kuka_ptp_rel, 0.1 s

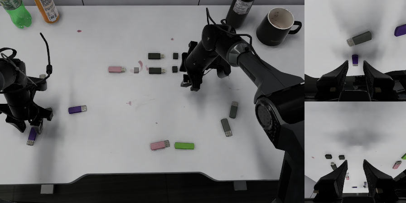R joints 21 125 -89 16 56 102, 395 -114 56, 0 25 -97, -100 1 0, 42. L joints 2 109 -56 3 60 8, 243 322 33, -34 4 -94, -14 -99 1, 41. Camera 0 -1 852, 37 -2 -93, 0 -100 2

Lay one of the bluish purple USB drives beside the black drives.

R: GRIP(42.4)
L: PTP_REL {A1 0.12, A2 0.51, A3 0.19, A4 0.07, A5 -0.70, A6 0.04}
L: GRIP(42.1)
